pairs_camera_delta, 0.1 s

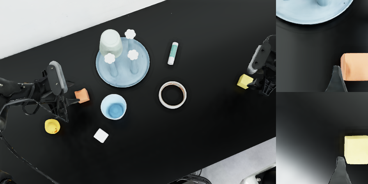R 364 -43 727, -18 15 97, 50 -83 22, 50. L -200 3 718, 57 -1 82, 33 92 -23, 49. Camera 765, 0 -25 -97

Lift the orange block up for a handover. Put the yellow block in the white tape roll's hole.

R: position x=-3 y=+4 z=+21 rotation rx=+0.7 ry=+0.3 rz=-0.3 grip=-1 | L: position x=+1 y=+7 z=+23 rotation rx=-0.1 ry=-0.1 rz=-0.2 grip=-1
